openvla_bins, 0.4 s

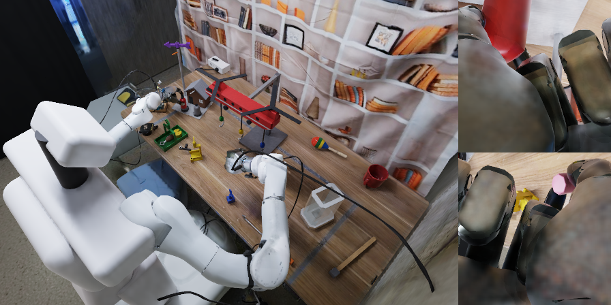R 41 49 1210, 24 -14 96, 95 25 -20, 11, tips -38 -151 239, -39 -170 239, -18 -139 143, 9 -133 147, 29 -139 138. L -257 -288 1611, 53 40 75, -19 -80 57, 32, tips -14 153 232, -15 195 232, 1 151 133, 23 148 131, 42 154 122. Camera 1185, 0 -60 -80

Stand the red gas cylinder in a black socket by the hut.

128 128 128 128 128 128 0 128 128 128 128 128 128 128 128 128 128 128 128 128 128 128 132 132 135 128 128 128 40 128 128 128 128 128 128 128 128 128 128 128 128 128 128 128
